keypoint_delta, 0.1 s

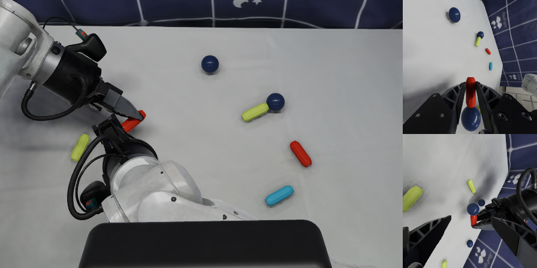R -117 764 379, -27 72 64, -47 -68 56, 80. L -114 796 454, 78 59 -23, 45 -77 -46, 18. Camera 867, 1 88 47, 100 -1 0

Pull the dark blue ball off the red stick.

R492499502503500501498501498 L500500500492514508508487492
